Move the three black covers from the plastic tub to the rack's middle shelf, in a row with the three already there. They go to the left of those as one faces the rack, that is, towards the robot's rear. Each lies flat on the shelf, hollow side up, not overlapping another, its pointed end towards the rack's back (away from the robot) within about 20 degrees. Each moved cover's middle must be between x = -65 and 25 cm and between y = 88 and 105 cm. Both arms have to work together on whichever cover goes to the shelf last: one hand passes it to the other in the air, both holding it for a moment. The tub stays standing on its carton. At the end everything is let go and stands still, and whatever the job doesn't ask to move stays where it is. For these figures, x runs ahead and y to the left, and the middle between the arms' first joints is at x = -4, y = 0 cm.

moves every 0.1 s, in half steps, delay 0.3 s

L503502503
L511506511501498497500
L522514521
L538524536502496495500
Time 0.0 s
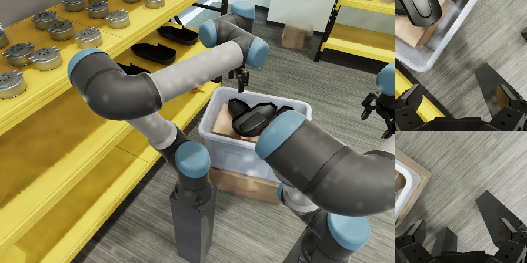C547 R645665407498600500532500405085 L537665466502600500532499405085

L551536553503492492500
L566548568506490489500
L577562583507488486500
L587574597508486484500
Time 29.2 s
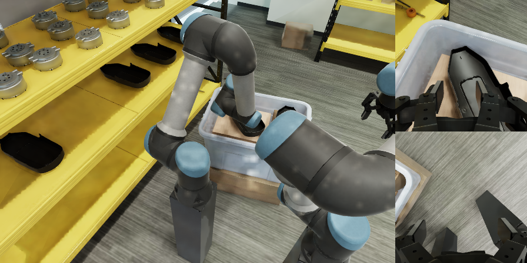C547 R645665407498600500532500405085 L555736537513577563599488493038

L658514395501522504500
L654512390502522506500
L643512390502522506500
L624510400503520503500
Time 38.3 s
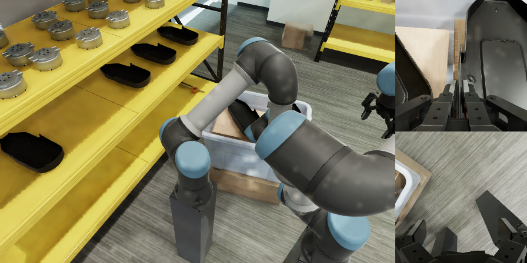C547 R645665407498600500532500405085 L603760515526576559595492468006

L368372510511508496494
L395404508509508496494
L393406509509508496494
L391404507509508494494
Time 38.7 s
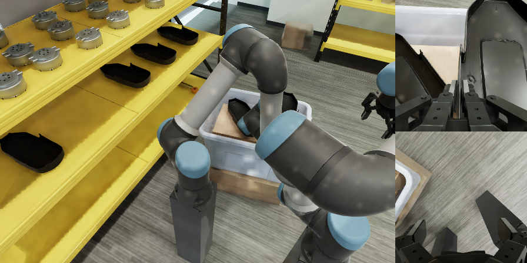C547 R645665407498600500532500405085 L591744517529574561594492465006

L379396510510508494494
L368388510512508493494
L364382510512510493494
L393408509511508496494
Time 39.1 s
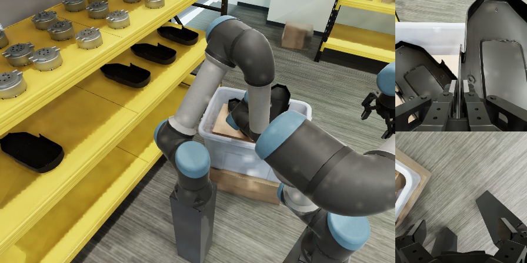C547 R645665407498600500532500405085 L578732518532571563592492462006

L393406507509508496494
L389406508509508496494
L378396508511508496494
L368390510511508496494
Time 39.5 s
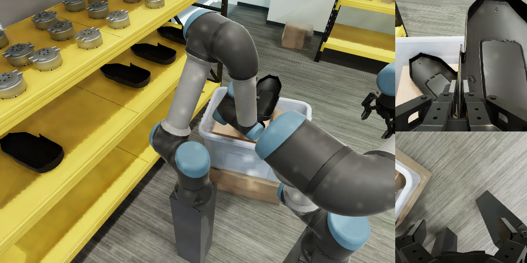C547 R645665407498600500532500405085 L563720519536567565591492458006

L364384510513510495494
L395410506509508496494
L425438502507506497494
L457464500
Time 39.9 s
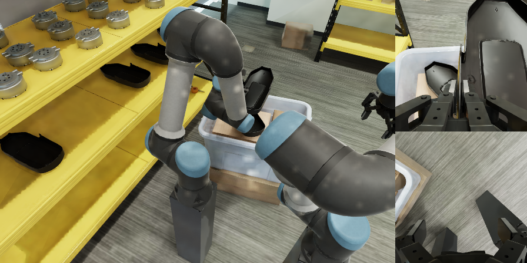C547 R645665407498600500532500405085 L548708521539564566589492455006

L478480498
L488490498
L495494498
L497496499
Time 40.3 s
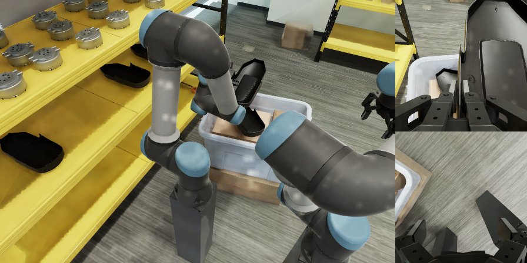C547 R645665407498600500532500405085 L540701521542562567588492453006

hold
hold
hold
hold
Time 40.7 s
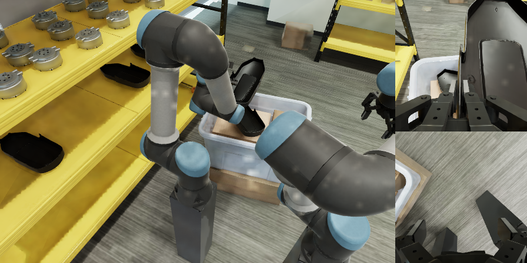C547 R645665407498600500532500405085 L539700521542561567588492452006

hold
L493502505500496500494
L470504516500490500494
L430506535500482500494
L381510557500470500494
L324512576500458500494
L268514587500446500494
L304512571500454500494
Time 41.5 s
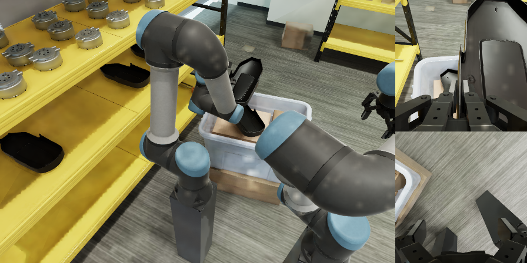C547 R645665407498600500532500405085 L534701523538561569590492457006

L261514566500446500494
L216518555502438499494
L264516541502448499494
L213520526502438499494
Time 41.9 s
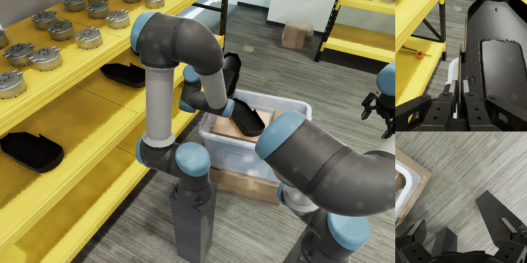C547 R645665407498600500532500405085 L510702533524562575597492475006

L284514514502454499494
L227520496502444499494
L288516493500456500494
L224522467500444500494
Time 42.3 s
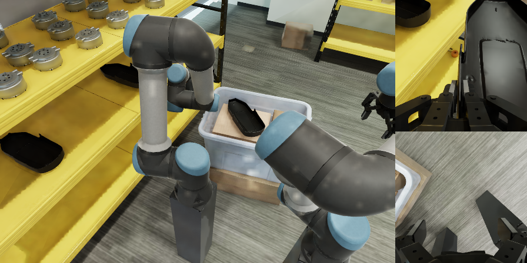C547 R645665407498600500532500405085 L478704537506561579600492499006

L284516469500456500494
L222522438500444500494
L285518444502456499494
L227524407502444499494
